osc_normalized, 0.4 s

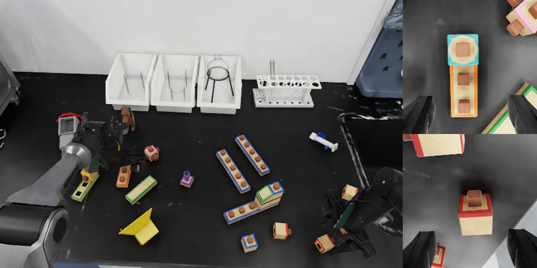R 289 -282 62, -9 27 -96, -92 -39 -3, 55. L 457 274 65, 25 -2 -97, 0 -100 2, 60. Camera -1 24 766, 65 3 -76, 5 -100 0

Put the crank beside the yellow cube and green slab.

[0.000, 0.000, 0.000, 0.000, 0.000, 0.000, -0.13, 0.006, 0.001, -0.034, 0.004, 0.009, 0.001, -0.23]
